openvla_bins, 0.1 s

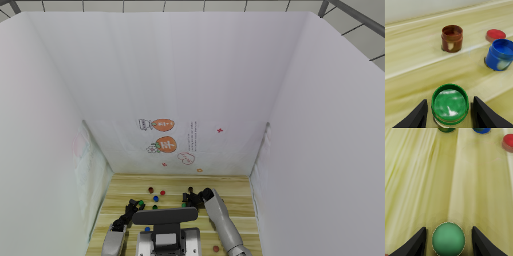R -54 510 1331, -76 48 44, -7 -72 69, 49. L -342 509 1340, 41 -31 86, 90 31 -32, 49. Camera 1332, -1 -69 -72

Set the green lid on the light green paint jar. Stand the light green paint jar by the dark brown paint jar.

128 128 128 128 128 128 85 128 128 128 128 128 128 83
